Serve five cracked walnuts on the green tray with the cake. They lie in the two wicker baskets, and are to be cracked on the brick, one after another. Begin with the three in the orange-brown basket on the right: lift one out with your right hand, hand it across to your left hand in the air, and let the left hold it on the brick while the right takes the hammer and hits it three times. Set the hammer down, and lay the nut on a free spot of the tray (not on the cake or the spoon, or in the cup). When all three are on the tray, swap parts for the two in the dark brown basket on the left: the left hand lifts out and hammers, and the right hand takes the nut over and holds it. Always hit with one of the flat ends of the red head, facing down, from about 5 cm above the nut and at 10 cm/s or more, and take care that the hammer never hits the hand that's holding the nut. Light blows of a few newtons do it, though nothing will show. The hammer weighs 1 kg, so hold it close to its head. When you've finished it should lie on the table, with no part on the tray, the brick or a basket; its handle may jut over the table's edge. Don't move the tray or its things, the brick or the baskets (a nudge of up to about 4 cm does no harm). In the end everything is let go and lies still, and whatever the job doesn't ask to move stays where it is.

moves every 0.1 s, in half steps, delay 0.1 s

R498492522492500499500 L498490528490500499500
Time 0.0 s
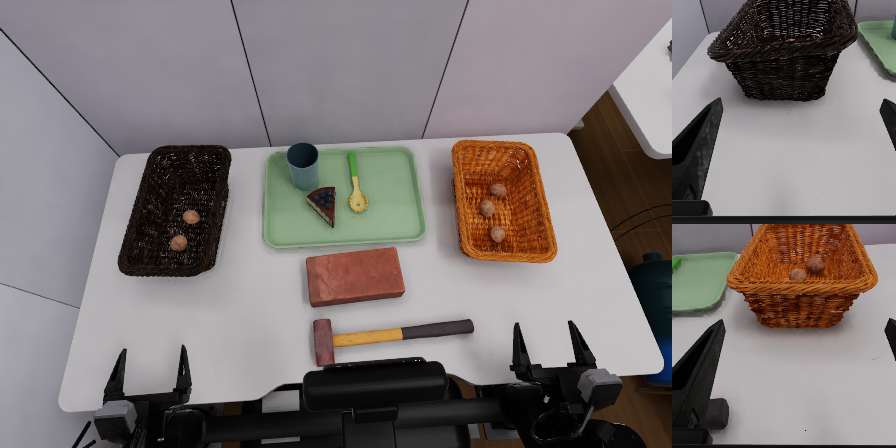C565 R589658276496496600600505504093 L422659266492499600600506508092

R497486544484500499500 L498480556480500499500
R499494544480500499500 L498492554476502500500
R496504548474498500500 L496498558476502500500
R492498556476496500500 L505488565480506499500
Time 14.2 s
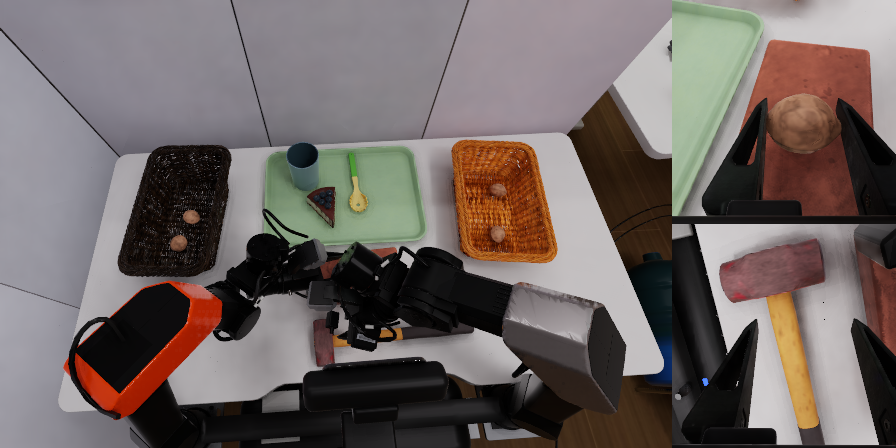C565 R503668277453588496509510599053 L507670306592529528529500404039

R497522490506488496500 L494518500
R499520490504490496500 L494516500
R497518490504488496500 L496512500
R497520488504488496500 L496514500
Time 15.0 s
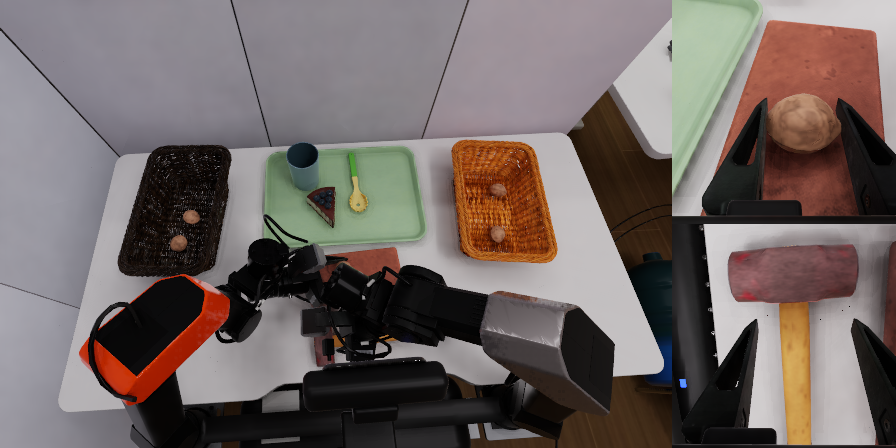C565 R501675273457590495493502600053 L506674306592529528529500404039

R498512494502494498500 L496510500
R500506496 L496506500
L496502500
L496502500
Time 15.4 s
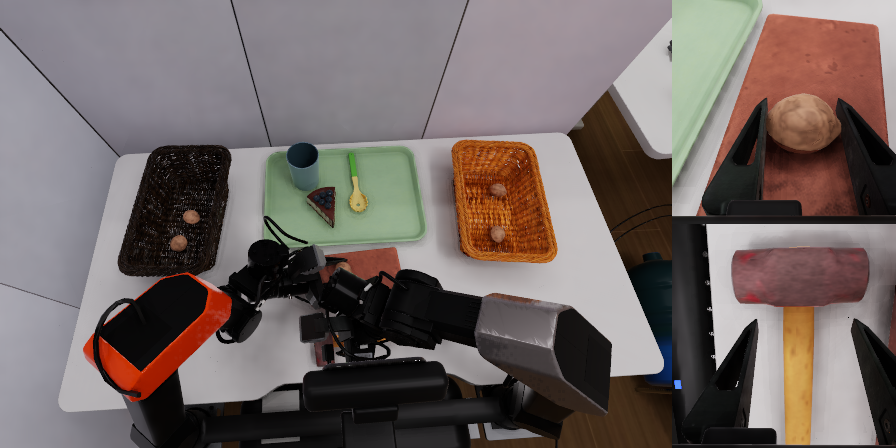C565 R501677272457590495490501600053 L506676306592529528529500404039

L496502500
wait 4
R506522500503500488500 L500502500
R512544501504500478500 L500506500
R510554497501498480490 L500504500
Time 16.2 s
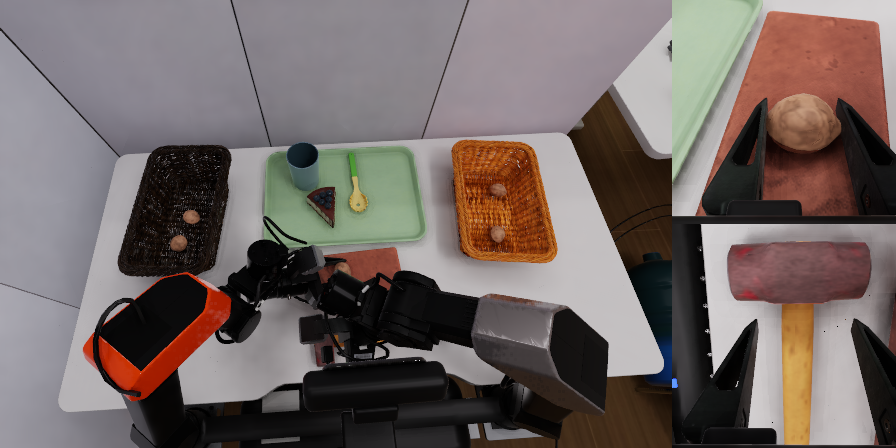C565 R502679272462592497490499599053 L505676306592529528529500404039

R506552498499500488490 L500504500
R504540498498500494494
R504532500
R502518500500500498460
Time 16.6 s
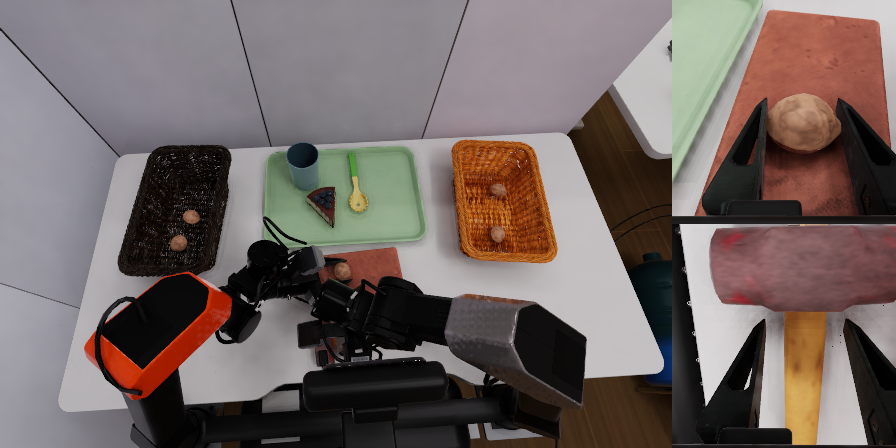C565 R503687272468595497489500599044 L505676306592529528529500404039

R502510500500500498460
R500504500500500500470
R500502500500500500477
R500502500500500500478
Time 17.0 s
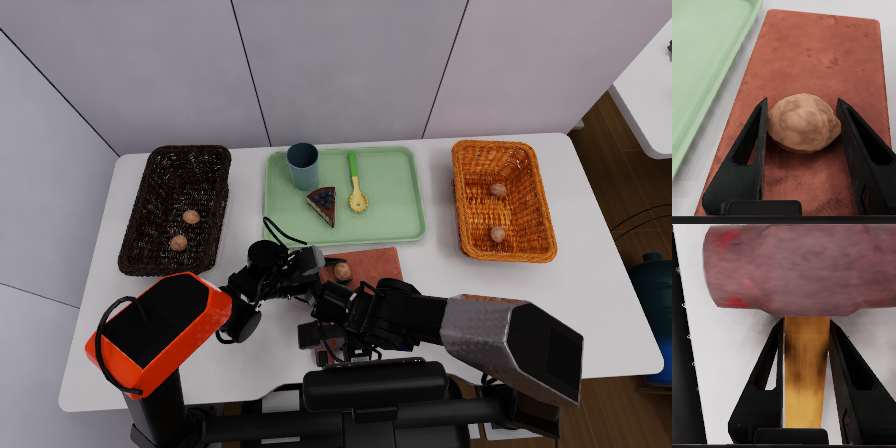C565 R503689272469595497489500599024 L505676306592529528529500404039

R500502502500500500477
R512476497488510505490
R523448490477518512490
R521454492481514511490
R520438499485514515490
R508418507480522527490
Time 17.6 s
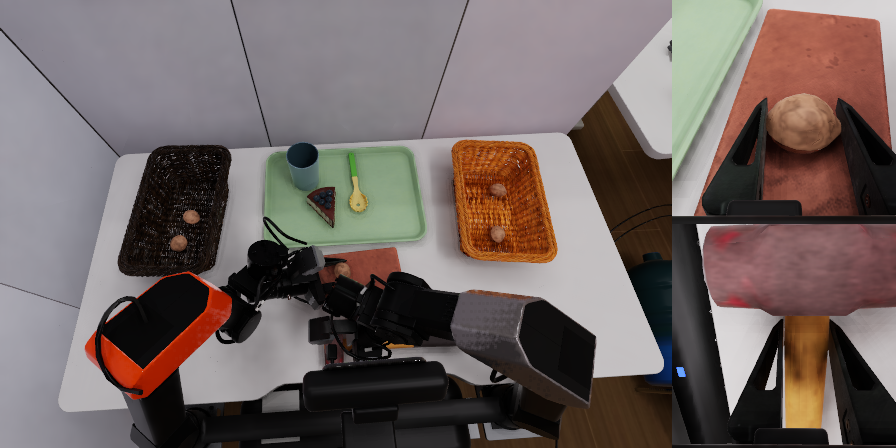C565 R509687269470595487497513599024 L505676306592529528529500404039

R507406515476526532490
R509406517478526532490
R507414519478526532490
R506418521476524530490
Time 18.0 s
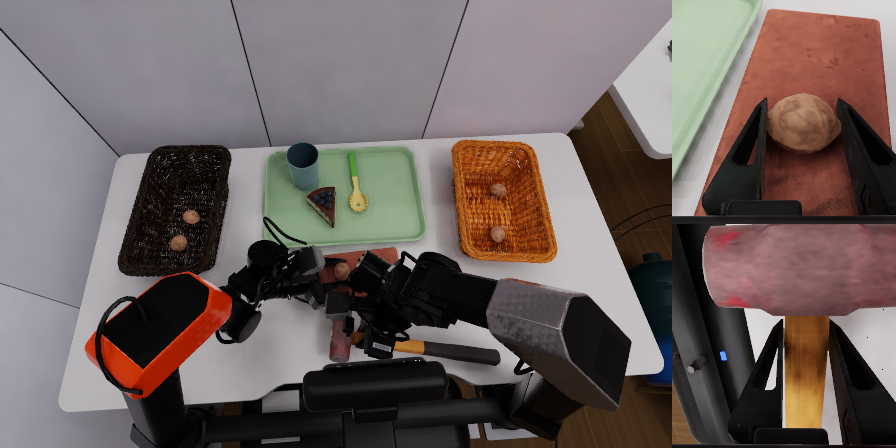C565 R512677271457587476511531594024 L505676306592529528529500404039

R504424524476524530490
R502428528476526530490
R498432530478526530490
R498434530478524530490
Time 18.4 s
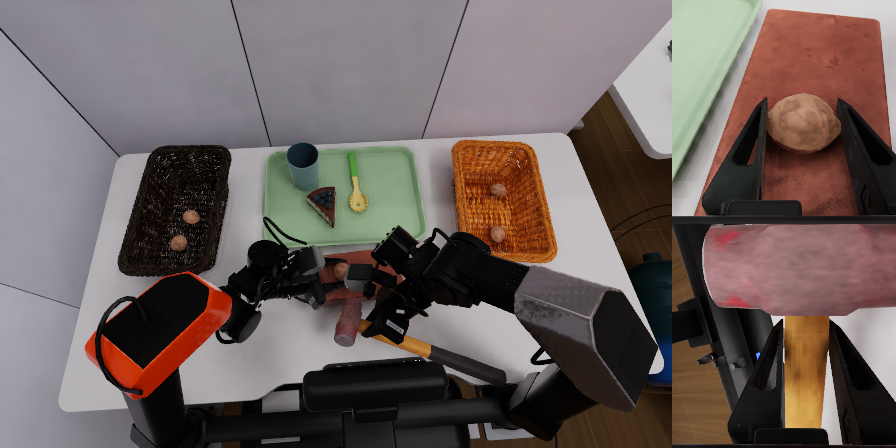C565 R514670274442576469523551583024 L505676306592529528529500404039

R494436530478524530490
R492438529478524530490
R490440529478524530490
R488442527478522530490
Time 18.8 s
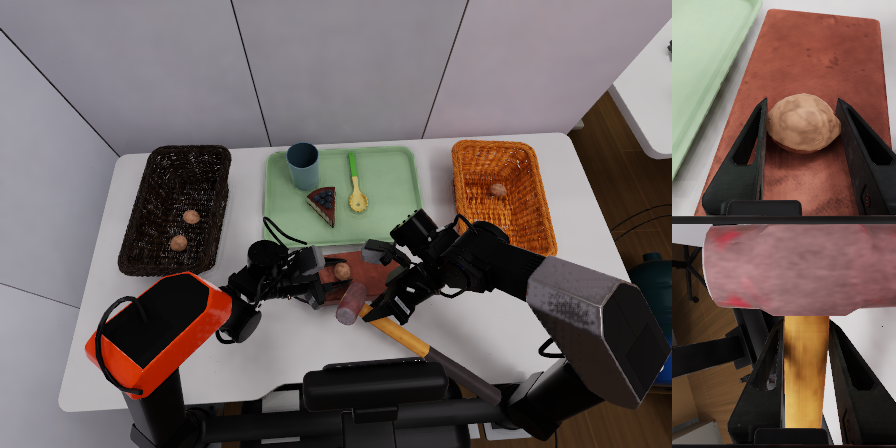C565 R514664279428562468530569566024 L505676306592529528529500404039

R486442527478522532490
R486442527478522532490
R486442527482522531490
R484442527482522531490
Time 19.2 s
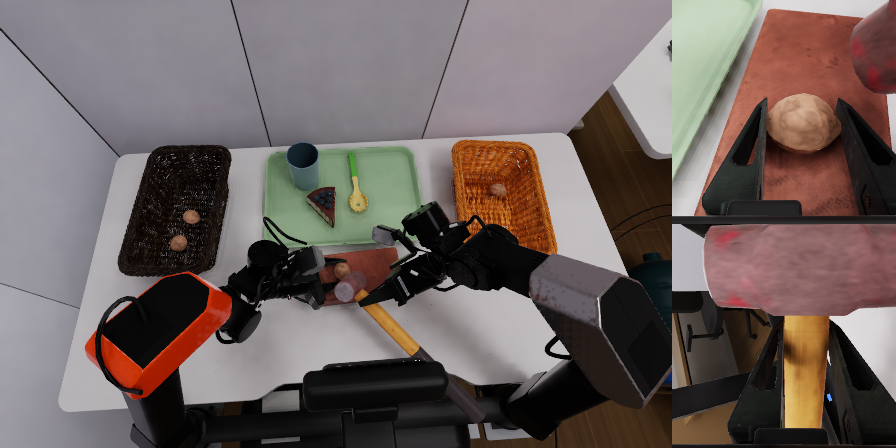C565 R511661285416546471532584543024 L505676306592529528529500404039

R484440525484520533490
R484440525485518533490
R486444523488518531490
R487446517492514527490
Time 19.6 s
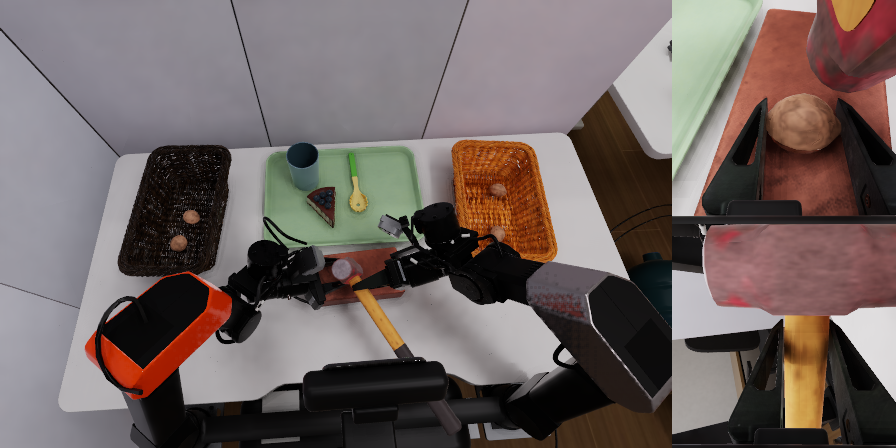C565 R508657290407531480527594519024 L505676306592529528529500404039

R489450515496510524490
R493456510507504519490
R493458510507504517490
R491454511503508518490
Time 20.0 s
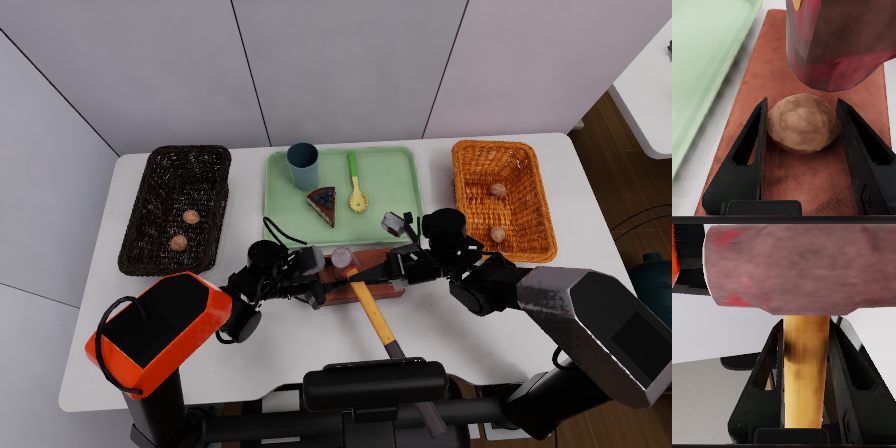C565 R507656292404522486521597507024 L505676306592529528529500404039

R489452515502508520490
R487452511502506520490
R489456507505504518490
R494458504511502515490
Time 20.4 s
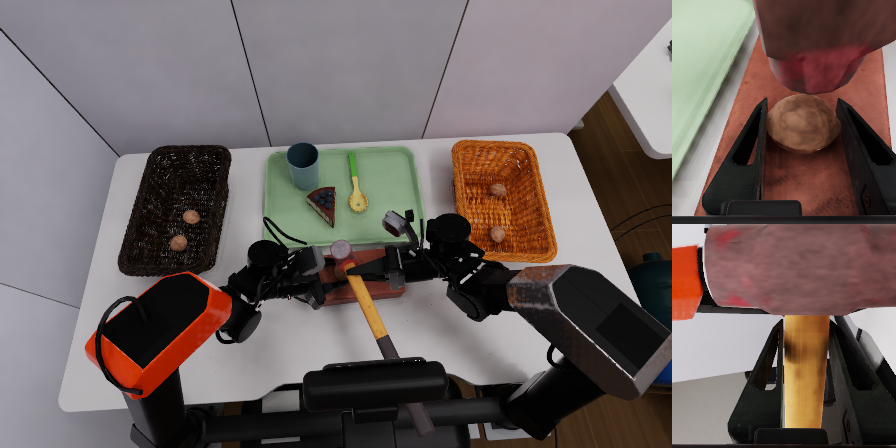C565 R505654295402516492517599498024 L505676306592529528529500404039

R496458502513500511490
R498456500515498511490
R498452500515498513490
R498450502515498513490
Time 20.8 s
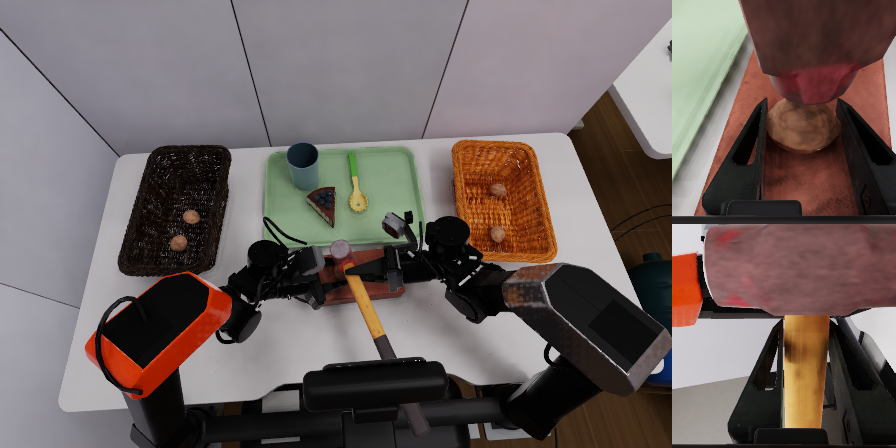C565 R505655295402516493516599496024 L505676306592529528529500404039

R498458500513498511490
R500472500508498507490
R500488500
hold
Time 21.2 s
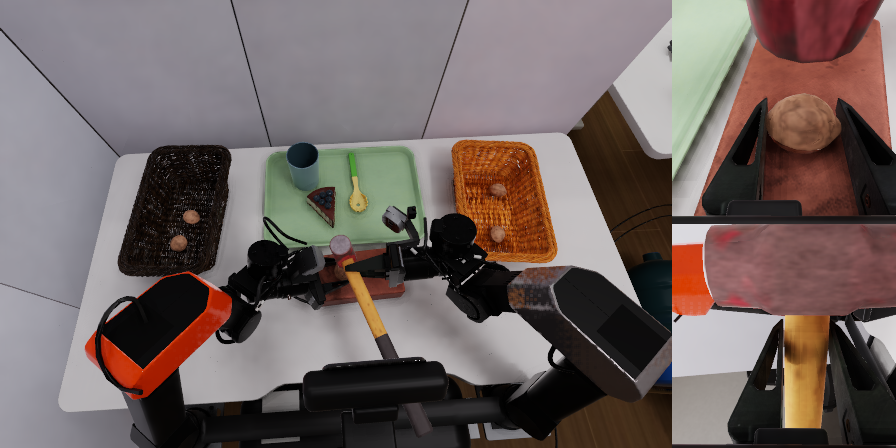C565 R504649295401511492511599502024 L505676306592529528529500404039

hold
hold
R504488498
R506476494
R506506494
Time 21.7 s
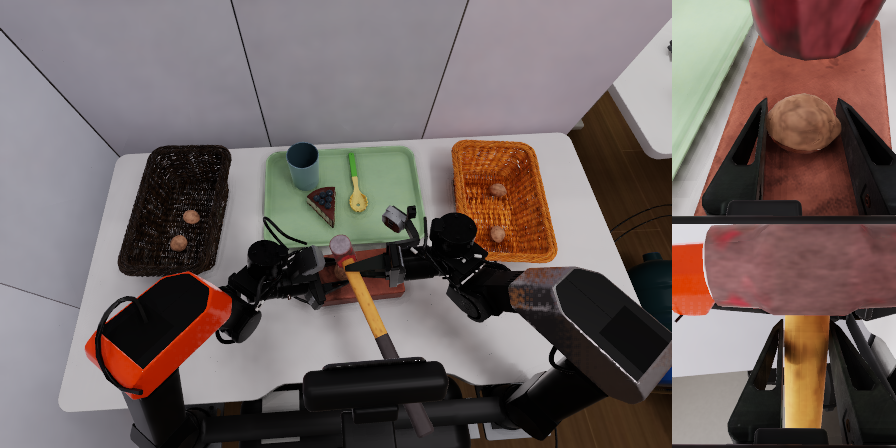C565 R504649295401512492512599501024 L505676306592529528529500404039

R504540498
R502578498
R500602500492500495490
R500594502492500495490
